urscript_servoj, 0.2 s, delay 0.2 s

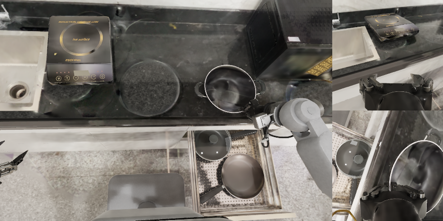R joints -162 3 132 113 -1 2 -67, 431 -392 46, 37 12 -92, 86 34 39, 5. L joints 137 -51 -110 -123 -55 32 49, 290 443 92, 73 -32 -61, -38 -93 3, 88. Camera 152 2 846, 33 -10 -94, -4 -100 9
servoj([-2.8195, 0.0561, 2.3027, 1.9665, -0.0156, 0.0272, -1.1707]) # right
rq_move(242) # right
servoj([2.3937, -0.8847, -1.9133, -2.1416, -0.9636, 0.5661, 0.8494]) # left
rq_move(0) # left

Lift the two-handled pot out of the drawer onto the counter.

servoj([-2.8295, 0.0555, 2.2945, 1.9665, -0.0208, 0.0265, -1.1570]) # right
rq_move(255) # right
